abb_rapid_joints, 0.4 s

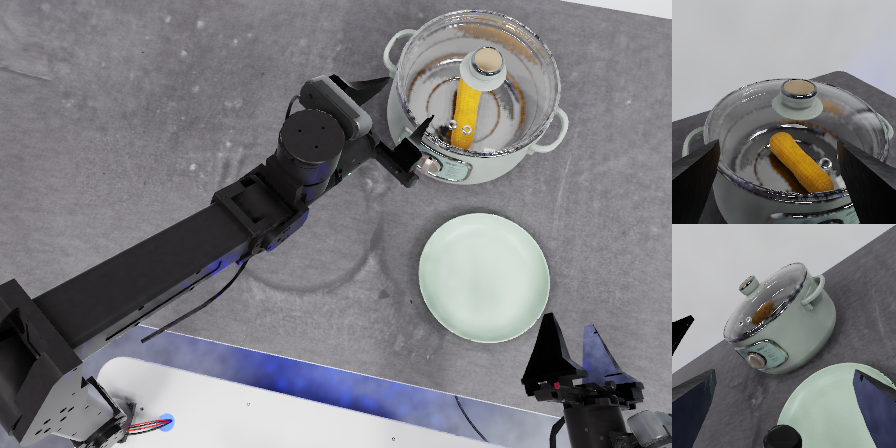R joints 7 14 17 -15 -6 38, 235 -256 199, 95 22 -21, 5 -78 -62, 88. L joints -35 106 74 19 1 -2, 465 -17 226, 80 -56 -22, -57 -82 4, 73. Camera 141 3 806, 26 5 -96, 20 -98 0
T_ROB_R: MoveAbsJ [6.8,14.1,16.7,-14.5,-6.5,38.0], vmax, fine, tool0;
T_ROB_R: g_MoveTo 87.8;
T_ROB_L: MoveAbsJ [-34.8,105.9,73.9,19.3,1.1,-2.4], vmax, fine, tool0;
T_ROB_L: g_MoveTo 72.9;

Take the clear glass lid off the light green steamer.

T_ROB_L: MoveAbsJ [-36.1,116.3,87.6,15.1,0.1,-1.0], vmax, fine, tool0;
T_ROB_L: g_MoveTo 71.7;
